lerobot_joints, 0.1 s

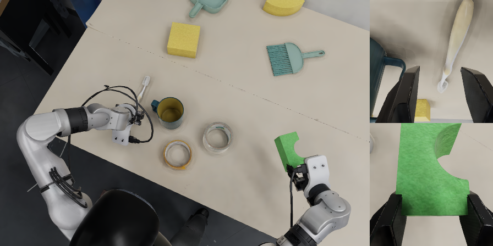R joints -58 -62 11 43 16 28 73, 374 -282 129, 55 50 -67, 67 -74 -1, 41. L joints -107 77 -117 -11 36 -17 -41, 306 205 52, 40 8 -91, -17 99 1, 38. Camera 134 -65 928, 24 13 -96, 47 -88 0
{"right_j1.pos": -57.5, "right_j2.pos": -61.9, "right_j3.pos": 10.8, "right_j4.pos": 43.3, "right_j5.pos": 15.8, "right_j6.pos": 28.0, "right_j7.pos": 73.3, "right_grip.pos": 48, "left_j1.pos": -106.8, "left_j2.pos": 77.3, "left_j3.pos": -116.6, "left_j4.pos": -10.8, "left_j5.pos": 36.1, "left_j6.pos": -16.6, "left_j7.pos": -40.6, "left_grip.pos": 45}

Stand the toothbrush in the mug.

{"right_j1.pos": -57.5, "right_j2.pos": -61.9, "right_j3.pos": 10.8, "right_j4.pos": 43.3, "right_j5.pos": 15.8, "right_j6.pos": 28.0, "right_j7.pos": 73.3, "right_grip.pos": 0, "left_j1.pos": -106.9, "left_j2.pos": 75.6, "left_j3.pos": -117.6, "left_j4.pos": 1.3, "left_j5.pos": 38.5, "left_j6.pos": -26.4, "left_j7.pos": -31.7, "left_grip.pos": 36}
